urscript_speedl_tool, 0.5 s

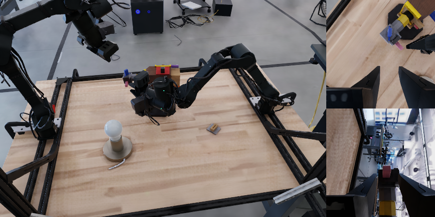R -128 572 730, -78 8 62, -10 -100 0, 28. L -216 451 753, 27 94 20, 70 -5 -72, 23. Camera 726, 0 69 73, 100 0 0

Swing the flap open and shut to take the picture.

speedl(in_tool([-0.003, 0.004, 0.022, -0.03, 0.00, -0.01]), a=5) # right
rq_move(165) # right
speedl(in_tool([0.000, 0.000, 0.000, 0.00, 0.00, 0.00]), a=5) # left
rq_move(179) # left
